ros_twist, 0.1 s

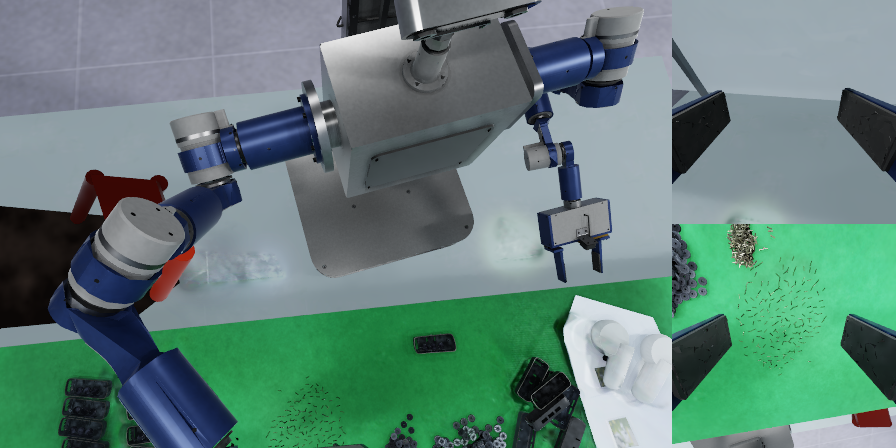R 565 -329 119, 17 -17 -97, -23 -96 12, 86. L 440 391 -172, 92 -1 -40, -2 -100 -2, 86. Base. Camera 347 -220 773, -20 5 -98, 27 96 0

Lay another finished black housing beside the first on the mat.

right_twist: {linear: {x: -0.164, y: -0.580, z: 0.006}, angular: {x: -0.06, y: 0.17, z: -0.08}}
right_gripper: {position: 0.086}
left_twist: {linear: {x: 0.000, y: 0.000, z: 0.000}, angular: {x: 0.00, y: 0.00, z: 0.00}}
left_gripper: {position: 0.086}
cmd_vel: {linear: {x: 0.000, y: 0.000}, angular: {z: 0.00}}
